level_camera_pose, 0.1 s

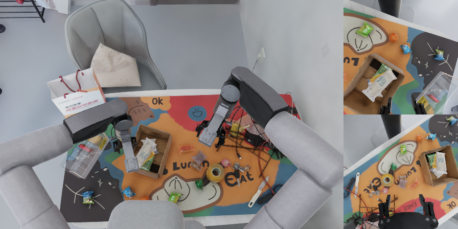R 141 934 330, -18 94 -29, -85 0 53, 70. L -173 1050 329, -7 99 -10, -95 -10 -29, 49. Camera 1237, 1 91 42, 100 -1 0
R535734333482594471415500553070 L457763332493599490405490471049

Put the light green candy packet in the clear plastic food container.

R535734333481594471415500553070 L484777308494597475401498513050
